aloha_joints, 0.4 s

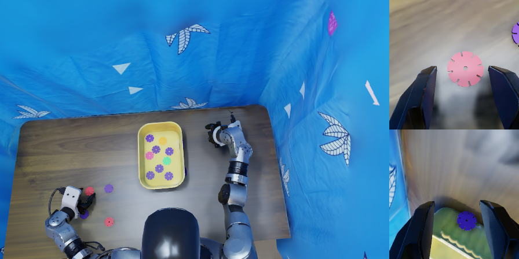R joints -69 -8 -37 48 94 36 -71, 405 -91 70, 37 40 -84, -86 -20 -47, 38. L joints -2 40 39 21 1 12 -68, 215 355 10, 67 -29 -68, -40 -92 0, 45. Camera 75 -44 1091, 32 0 -95, -4 -100 -1
[-0.031, 0.701, 0.683, 0.365, 0.015, 0.217, -1.187, 0.55, -1.210, -0.132, -0.654, 0.830, 1.647, 0.623, -1.231, 0.47]

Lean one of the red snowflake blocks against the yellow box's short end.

[-0.030, 0.696, 0.677, 0.363, 0.019, 0.212, -1.186, 0.43, -1.210, -0.132, -0.654, 0.830, 1.647, 0.623, -1.231, 0.47]
